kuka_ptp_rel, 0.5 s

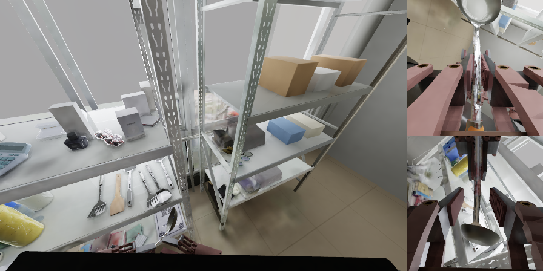R joints -105 102 40 -75 144 23 141, 201 131 220, 27 96 -3, 52 -12 85, 37. L joints -25 -65 139 -137 36 0 -119, 185 176 237, 39 -85 -36, 51 -13 85, 11. Torso joints 406. Base. Camera 58 -1 811, 79 1 -61, 1 -100 0

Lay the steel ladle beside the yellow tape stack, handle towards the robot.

R: PTP_REL {A1 -0.51, A2 -1.19, A3 -0.61, A4 -2.25, A5 -0.25, A6 -1.00, A7 0.70}
R: GRIP(38.5)
L: PTP_REL {A1 0.87, A2 1.24, A3 -0.72, A4 -1.44, A5 -0.29, A6 0.46, A7 -0.10}
L: GRIP(0.0)
